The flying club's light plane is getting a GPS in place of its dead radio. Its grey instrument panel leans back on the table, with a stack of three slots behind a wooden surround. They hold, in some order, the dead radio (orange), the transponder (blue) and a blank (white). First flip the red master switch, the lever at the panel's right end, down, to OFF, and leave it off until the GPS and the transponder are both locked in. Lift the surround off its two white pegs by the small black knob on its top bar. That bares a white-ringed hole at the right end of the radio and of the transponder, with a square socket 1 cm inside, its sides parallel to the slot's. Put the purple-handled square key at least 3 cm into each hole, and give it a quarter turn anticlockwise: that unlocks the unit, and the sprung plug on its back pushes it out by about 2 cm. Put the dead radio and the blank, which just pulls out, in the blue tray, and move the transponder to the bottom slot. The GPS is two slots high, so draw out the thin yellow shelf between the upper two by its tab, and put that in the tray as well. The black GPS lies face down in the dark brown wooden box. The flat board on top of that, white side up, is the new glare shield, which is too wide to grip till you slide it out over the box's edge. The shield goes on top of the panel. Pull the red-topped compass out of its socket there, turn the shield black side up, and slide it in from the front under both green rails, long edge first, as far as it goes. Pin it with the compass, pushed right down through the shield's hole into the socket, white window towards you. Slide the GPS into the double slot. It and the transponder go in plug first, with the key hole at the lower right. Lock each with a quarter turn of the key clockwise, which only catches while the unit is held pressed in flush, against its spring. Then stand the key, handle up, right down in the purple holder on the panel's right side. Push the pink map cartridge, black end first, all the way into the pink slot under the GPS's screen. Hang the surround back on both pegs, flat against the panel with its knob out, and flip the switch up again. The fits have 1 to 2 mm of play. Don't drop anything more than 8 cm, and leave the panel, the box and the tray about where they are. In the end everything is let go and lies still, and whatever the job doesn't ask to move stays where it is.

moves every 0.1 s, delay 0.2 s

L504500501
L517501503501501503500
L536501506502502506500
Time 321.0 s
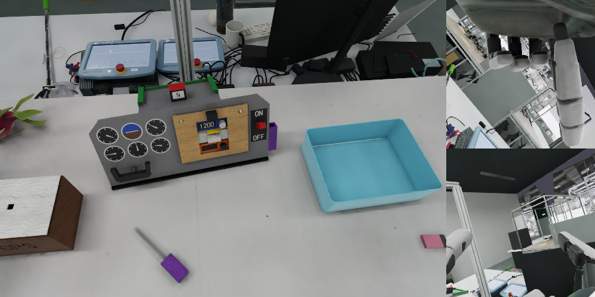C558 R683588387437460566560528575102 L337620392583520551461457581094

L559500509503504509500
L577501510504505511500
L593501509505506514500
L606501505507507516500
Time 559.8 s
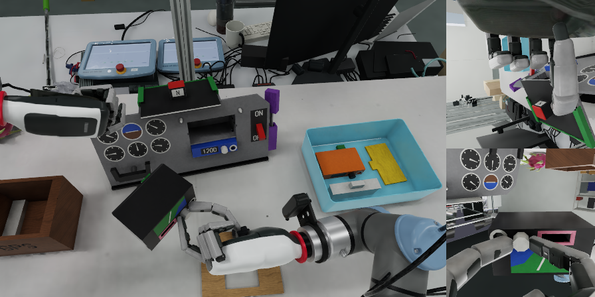C558 R483638296421503561439499421017 L439625358530542586576543452030

L501531485514512510500
L502530483514512510500
L503528482513512510500
L503527480512511510500
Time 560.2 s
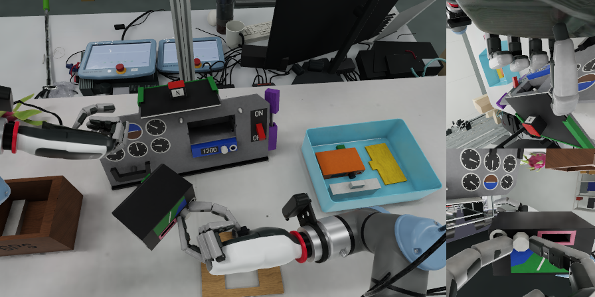C558 R483638296421503561439499421017 L439637354538528588560564453030

L503526480511511509500
L503524480510511508500
L503522481509511507500
L503520481508510507500
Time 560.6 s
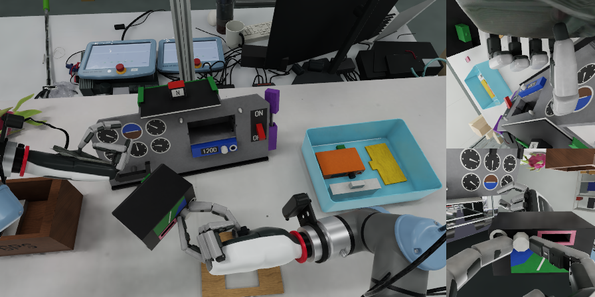C558 R483638296421503561439499421017 L441645347548520585545578456031

L502518483507509506500
L502516484506508505500
L501513488505506503500
L501510489503504503500
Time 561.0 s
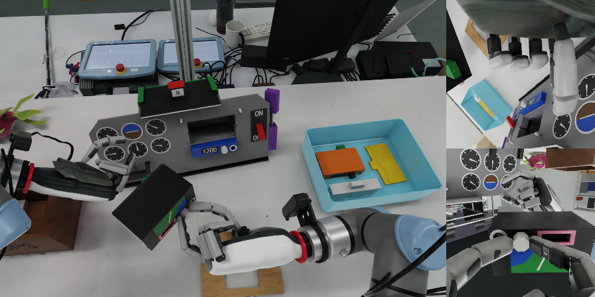C558 R483638296421503561439499421017 L442651342556516581535585460031

L500507493502502502500
L500504496
L501501498
hold
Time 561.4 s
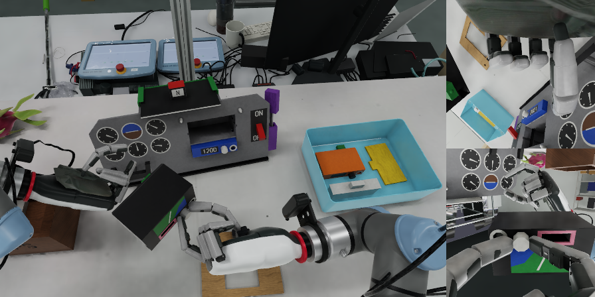C558 R483638296421503561439499421017 L443654338560514579529588462031

L500502499
L500502499
L500502499
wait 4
R509508515497505498490
R530525546491518493490
R556541573487531488490
R558537566489530488490
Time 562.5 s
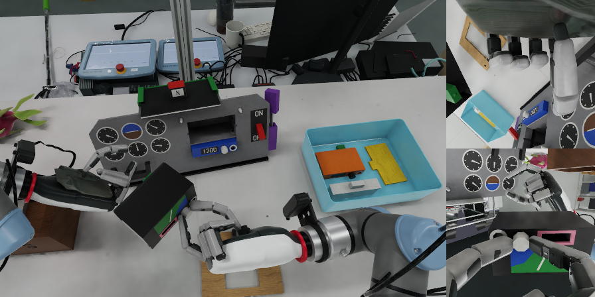C558 R485640299423505564436498423017 L443655338561514578529588462031

R535521534494516493490
R509505507498504498490
R499499498
hold
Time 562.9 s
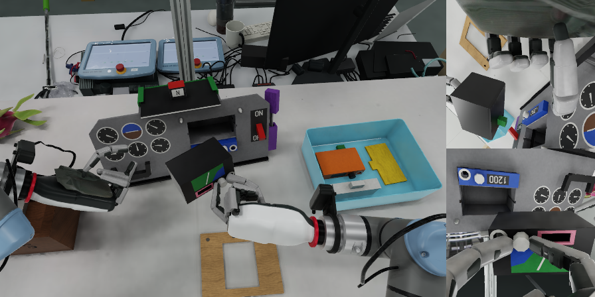C558 R501651319446522581417500445017 L443655338561514578529588462031

hold
R500503505499503500490
R502509521495510499490
R507516539491520498490
R512520548489526497490
